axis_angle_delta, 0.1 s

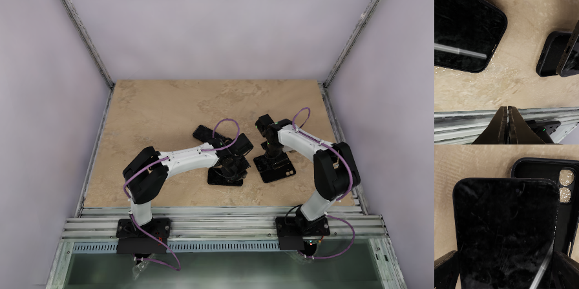R 269 -221 64, 6 -21 -98, -94 -34 1, 71. L 181 -80 91, -4 -45 -89, 44 -81 39, 0. Camera -172 34 970, 49 -1 -87, -1 -100 1

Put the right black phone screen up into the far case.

right position: -1.3 -0.3 -0.5; rotation: -0.16 -0.02 -0.99 5.7; gripper: 6.1
left rotation: -0.72 0.21 0.66 0.1
